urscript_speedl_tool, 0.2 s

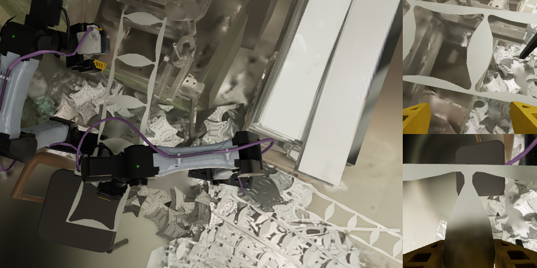R -249 1027 45, -47 86 -18, 19 30 93, 35. L -265 965 395, 63 77 15, 3 17 -98, 64. Camera 1969, 0 98 17, 100 0 0

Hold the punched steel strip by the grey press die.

speedl(in_tool([-0.012, -0.037, 0.003, 0.00, 0.00, -0.04]), a=5) # right
rq_move(255) # right
speedl(in_tool([0.045, 0.004, 0.041, -0.21, -0.03, 0.25]), a=5) # left
rq_move(81) # left
